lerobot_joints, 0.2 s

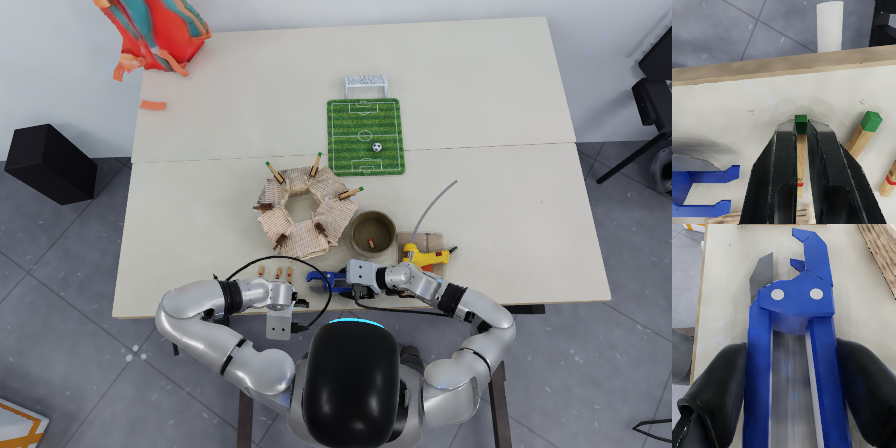R joints -54 -44 65 -8 37 19 31, 220 33 17, -3 81 -58, 100 3 -1, 46. L joints -88 83 -110 -37 39 -14 -54, 178 158 14, 12 0 -99, 1 100 0, 6. Camera 26 35 998, 32 2 -95, 6 -100 0
{"right_j1.pos": -53.7, "right_j2.pos": -44.2, "right_j3.pos": 64.8, "right_j4.pos": -8.3, "right_j5.pos": 36.9, "right_j6.pos": 19.0, "right_j7.pos": 31.2, "right_grip.pos": 56, "left_j1.pos": -88.1, "left_j2.pos": 83.3, "left_j3.pos": -109.7, "left_j4.pos": -36.7, "left_j5.pos": 39.0, "left_j6.pos": -14.5, "left_j7.pos": -54.3, "left_grip.pos": 7}

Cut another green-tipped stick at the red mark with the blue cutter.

{"right_j1.pos": -54.2, "right_j2.pos": -44.8, "right_j3.pos": 64.4, "right_j4.pos": -9.5, "right_j5.pos": 37.8, "right_j6.pos": 20.2, "right_j7.pos": 31.0, "right_grip.pos": 53, "left_j1.pos": -89.8, "left_j2.pos": 84.4, "left_j3.pos": -109.3, "left_j4.pos": -37.5, "left_j5.pos": 37.3, "left_j6.pos": -15.4, "left_j7.pos": -55.3, "left_grip.pos": 0}
